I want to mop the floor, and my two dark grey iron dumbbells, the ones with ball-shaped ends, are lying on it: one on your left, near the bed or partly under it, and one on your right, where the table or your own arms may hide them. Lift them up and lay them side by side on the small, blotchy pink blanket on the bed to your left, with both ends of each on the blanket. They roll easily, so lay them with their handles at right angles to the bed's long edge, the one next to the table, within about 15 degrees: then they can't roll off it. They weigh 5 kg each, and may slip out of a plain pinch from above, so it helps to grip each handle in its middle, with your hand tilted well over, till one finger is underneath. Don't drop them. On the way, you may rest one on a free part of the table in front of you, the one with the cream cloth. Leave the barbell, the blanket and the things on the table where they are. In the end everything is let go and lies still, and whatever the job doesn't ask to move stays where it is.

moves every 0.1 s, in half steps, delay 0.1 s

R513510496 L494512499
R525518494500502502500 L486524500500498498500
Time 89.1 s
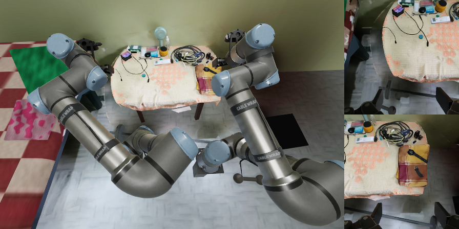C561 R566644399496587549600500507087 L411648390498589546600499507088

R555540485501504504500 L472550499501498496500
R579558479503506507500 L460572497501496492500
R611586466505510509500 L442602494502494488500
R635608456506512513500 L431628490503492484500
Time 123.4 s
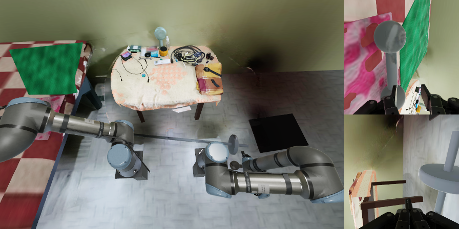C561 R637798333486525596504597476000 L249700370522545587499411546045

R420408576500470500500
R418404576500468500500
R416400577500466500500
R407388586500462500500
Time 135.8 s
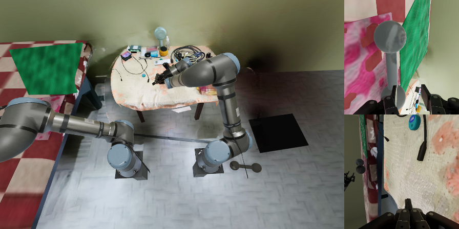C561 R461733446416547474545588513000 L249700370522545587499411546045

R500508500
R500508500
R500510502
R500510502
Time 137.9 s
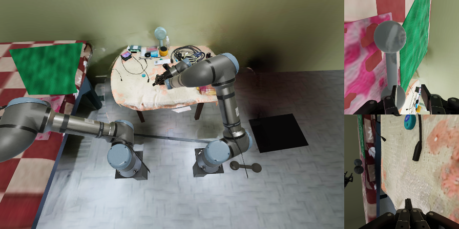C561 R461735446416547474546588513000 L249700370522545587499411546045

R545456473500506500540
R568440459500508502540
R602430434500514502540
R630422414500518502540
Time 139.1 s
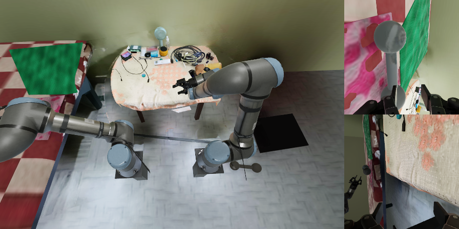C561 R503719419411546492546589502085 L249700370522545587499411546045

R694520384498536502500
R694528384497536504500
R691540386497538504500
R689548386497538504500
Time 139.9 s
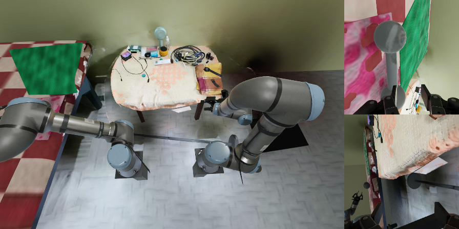C561 R553728391412544520542590487087 L249700370522545587499411546045

R673594387497544504500
R669600384497544504500
R663608383497544504500
R660614383497546504500
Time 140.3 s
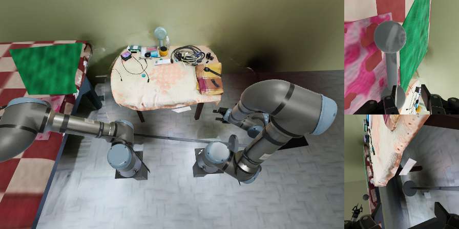C561 R574738378417543535538590479087 L249700370522545587499411546045

R656620382499546504500
R652626381499546504500
R646630378499544504500
R640636377499544504500
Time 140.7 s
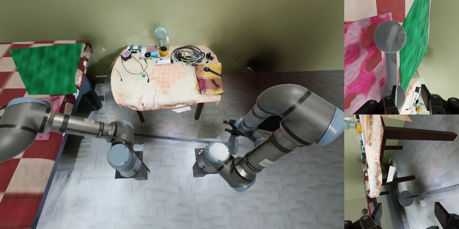C561 R593753364424542550531591471087 L249700370522545587499411546045

R634640376497544504500
R631642374497544504500
R627646373497544504500
R625648371497542504500
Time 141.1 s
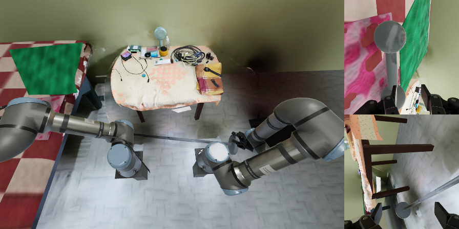C561 R610769350434542563524591466087 L249700370522545587499411546045

R621650370499542504500
R619650370499540504500
R617652370499540504500
R615652369499538504500
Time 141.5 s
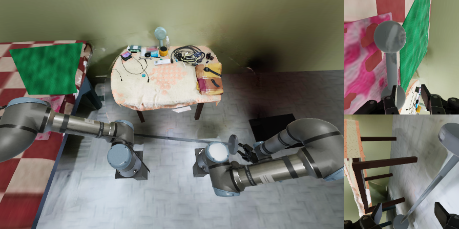C561 R625787335446541573516591461087 L249700370522545587499411546045

R615654369499538504500
R615654369497536504500
R617654372497534504500
R618656374498532502500
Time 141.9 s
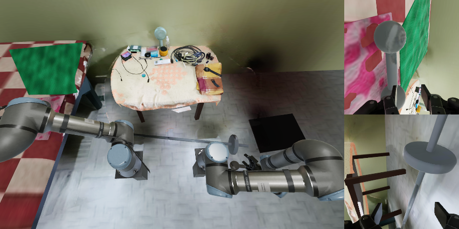C561 R640805319457541581509591459087 L249700370522545587499411546045

R620656378500530502500
R621658382500530502500
R615652396500526502500
R609646407500524502500
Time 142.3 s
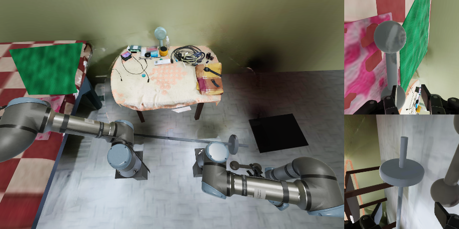C561 R654823305468541585503590457087 L249700370522545587499411546045

R591630430500518502500
R575616450500516502500
R551594472500512502500
R534576491500508502500
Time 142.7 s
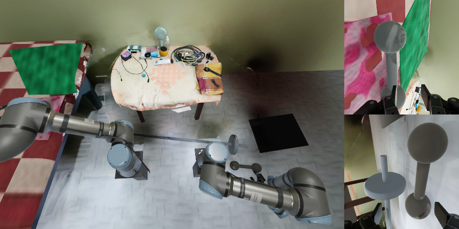C561 R666839296474541588498590457087 L249700370522545587499411546045

R518550499
R510532502
R506518503
R504510503
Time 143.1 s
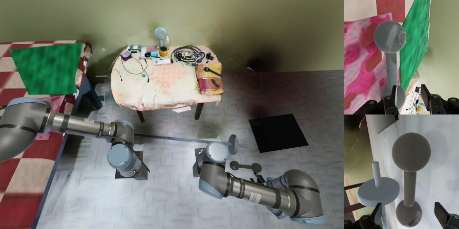C561 R669846295476541588497590457087 L249700370522545587499411546045

R502504502
hold
hold
hold
R496508512500502498460
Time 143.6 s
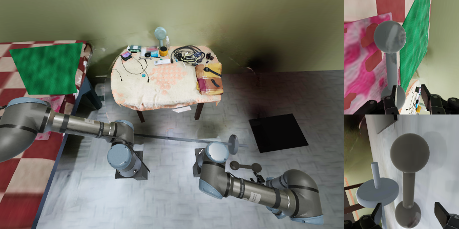C561 R669847295477541588496590457087 L249700370522545587499411546045

R492516521500502498460
R486528538498504500460
R481536554
R479542565498504500462
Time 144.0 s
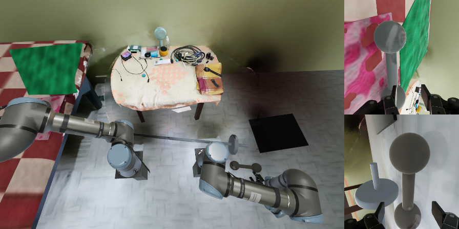C561 R669849297478541588497590457072 L249700370522545587499411546045

R478544573498504500476
R479544578498504500491
R479544580498504500494
R480538574
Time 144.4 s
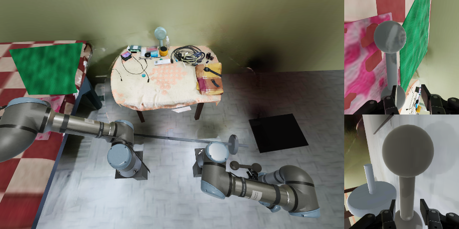C561 R666854306479542588496590456043 L249700370522545587499411546045

R481534568
R485528556
R486522546
R490516535
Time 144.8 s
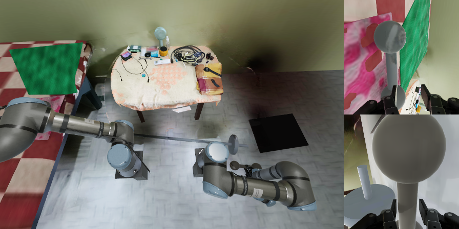C561 R664858314480543588496589455041 L249700370522545587499411546045

R494512525
R495508515
R496506510
R497504506
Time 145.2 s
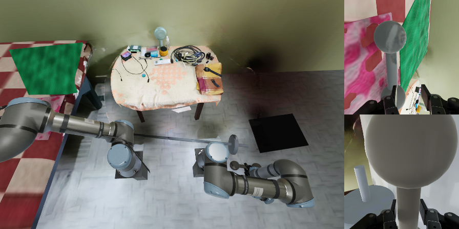C561 R663860317480543588496589455041 L249700370522545587499411546045

hold
hold
hold
hold
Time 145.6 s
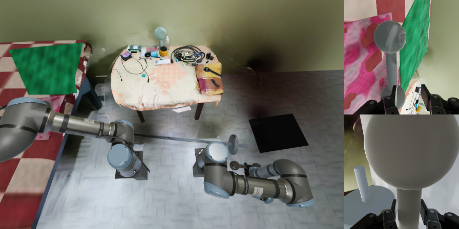C561 R663860318480543588496590456041 L249700370522545587499411546045

hold
R494498497
R493496495500498500500
R493496495
R495496493
R499496494
R501496496
hold
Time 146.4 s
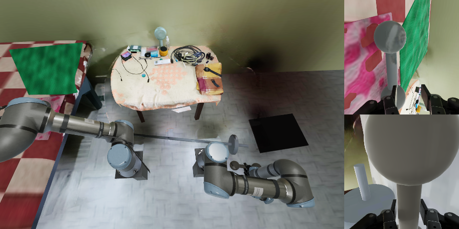C561 R662859317480543588496590456041 L249700370522545587499411546045

hold
hold
hold
R500500498500500500460
R500500498500500500460
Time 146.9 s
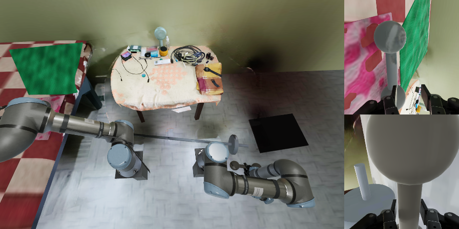C561 R662859317480543588496590456041 L249700370522545587499411546045

R498500498500500500460
hold
R500500500500500500465
R498496500500500500467
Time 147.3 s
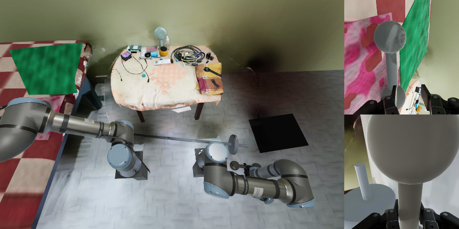C561 R662859317480543588496590456032 L249700370522545587499411546045

R500496500500500500467
R500496500500500500467
R500496500
R502496500
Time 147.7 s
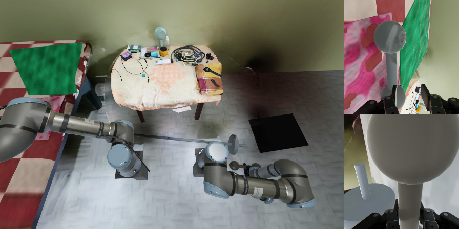C561 R662859317479543588496589455033 L249700370522545587499411546045

R502496500
R504496501
R502492498506500499490
R505490497511502498490
R509486495519502497490
R515482496525504496490
R523476496529504495490
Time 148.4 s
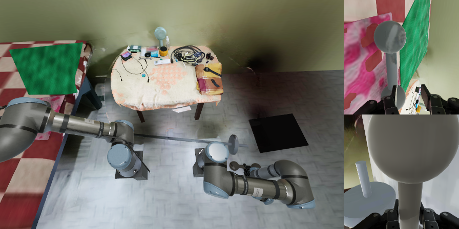C561 R661859316479541589496590457032 L249700370522545587499411546045

R529472497534504493490
R535462496536506494490
R539454494536506492490
R533438495536506494490
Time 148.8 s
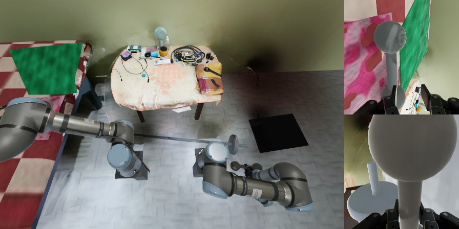C561 R663856315480529594498595470032 L249700370522545587499411546045

R527424498536504494490
R518402499533504495490
R516382501533502495490
R503364509525502496490
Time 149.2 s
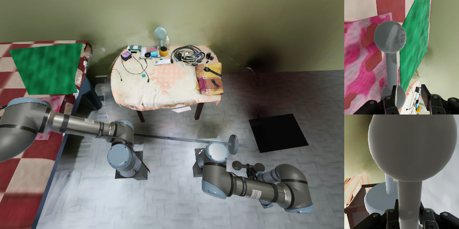C561 R665848315482516597500599484032 L249700370522545587499411546045

R487354518517500497490
R460346536511494498490
R437342552506488499490
R445378548504490501490
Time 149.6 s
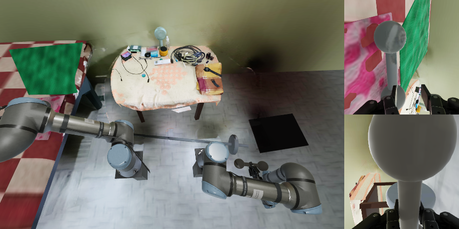C561 R663832317481508598501600492032 L249700370522545587499411546045

R432380557504484501490
R420382564504480501490
R406376576504476501490
R393368583502472500490
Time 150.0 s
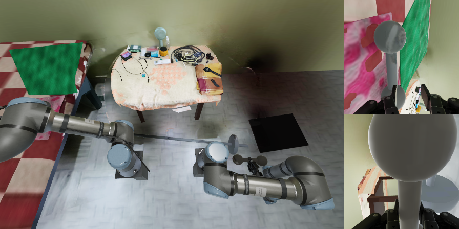C561 R655817324475506597501600494032 L249700370522545587499411546045

R414398567502478500490
R409398570500476500490
R407396574500472500490
R395386582500468502490
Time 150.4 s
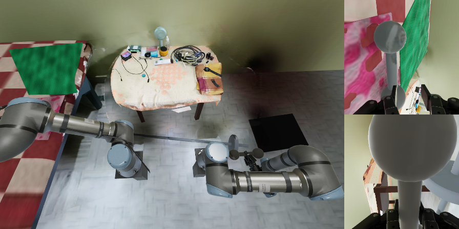C561 R643803333465505594502600495032 L249700370522545587499411546045

R386376588500464502490
R410404568500472502490
R407400570500470502490
R403398571498468500490
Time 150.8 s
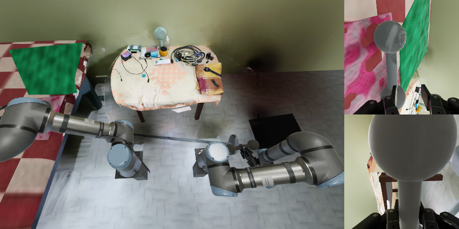C561 R631790342453505588502600495032 L249700370522545587499411546045

R394384578498464500490
R415406561498470500490
R410400564500468500490
R406394565500466500490
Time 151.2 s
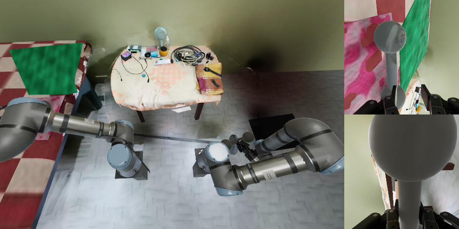C561 R620778350441506581502600495032 L249700370522545587499411546045

R394382574500462500490
R415404559500470502490
R411398560500468502490
R407392561500466502490
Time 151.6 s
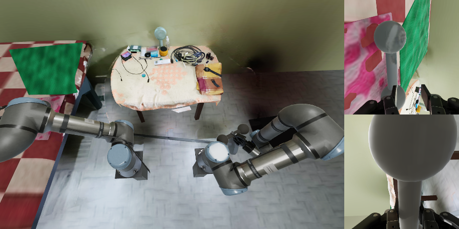C561 R608766358430506572503600495032 L249700370522545587499411546045

R397378568500462500490
R416402553500468500490
R412394556500466500490
R405390557500464500490
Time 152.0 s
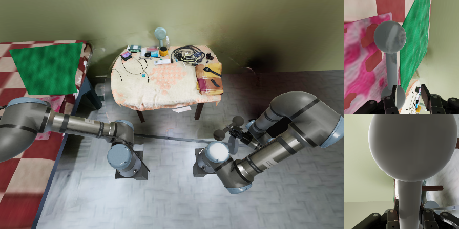C561 R597753365421505561504600496032 L249700370522545587499411546045

R396376564500460500490
R416400551500468500490
R410394554500466500490
R404390555500464500490
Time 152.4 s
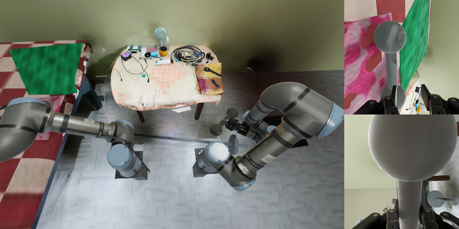C561 R586740372412506548505600497032 L249700370522545587499411546045

R392378561498460500490
R413402550498468500490
R406396553500464500490
R399394556500464500490
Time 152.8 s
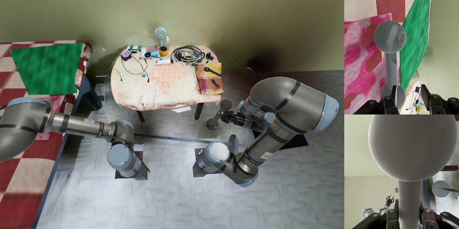C561 R575728378406506534505600497032 L249700370522545587499411546045

R386384564500460500490
R408408554500468500490
R399406558500466500490
R390404561500464500490
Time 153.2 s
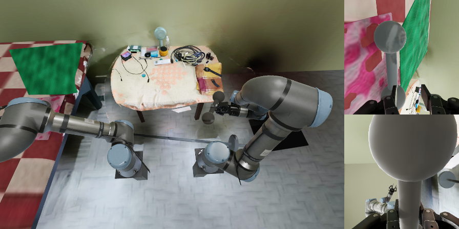C561 R563716384402506519505600497032 L249700370522545587499411546045

R404418555500470500490
R417432549500474500490
R435448538500482500490
R448460532502486500490
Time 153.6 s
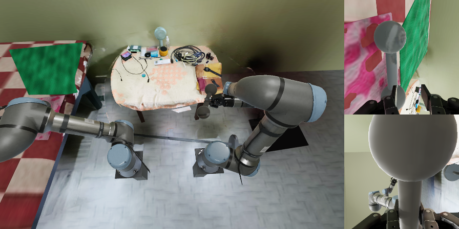C561 R552707390400506506506600498032 L249700370522545587499411546045

R455466529502488500490
R459468528502488500490
R461470528502490500490
R463472526502490500490
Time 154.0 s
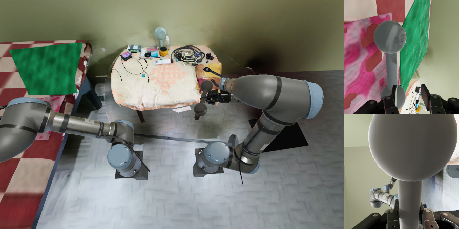C561 R546703393400506500506600498032 L249700370522545587499411546045

R461472528500490500490
R461474528500490500490
R461476528500490500490
R461476530502490500490
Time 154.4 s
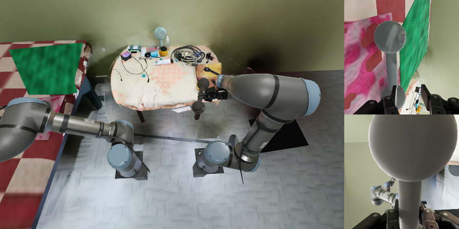C561 R541700396400506496506600498032 L249700370522545587499411546045

R459478530502490500490
R459478530502490500490
R459478530500490500490
R461478528500492500490
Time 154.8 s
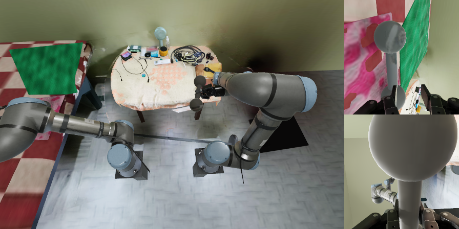C561 R536698398401505491506600499032 L249700370522545587499411546045

R461480530500492500490
R459482530500492500490
R459484530502492500490
R456486531502490500490
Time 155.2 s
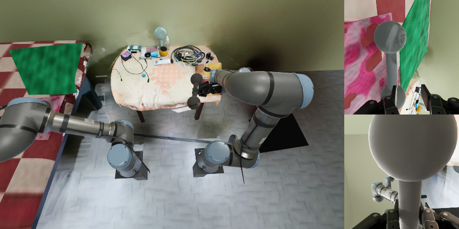C561 R532696401401506487506600499032 L249700370522545587499411546045

R456486531502490500490
R456486531500490500490
R456486531500490500490
R458486532500492500490
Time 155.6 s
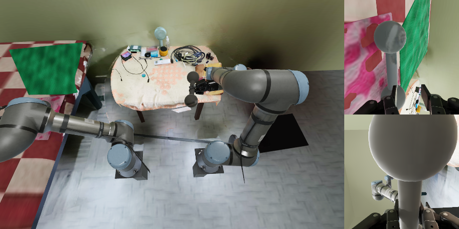C561 R527695404402506483506600499032 L249700370522545587499411546045

R458488532500492500490
R458490532502492500490
R458492532502492500490
R456492531502492500490
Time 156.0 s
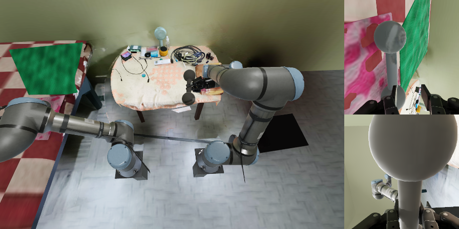C561 R522694407402506479506600499032 L249700370522545587499411546045

R456492533502492500490
R456494533500492500490
R456494533500492500490
R458494532500492500490
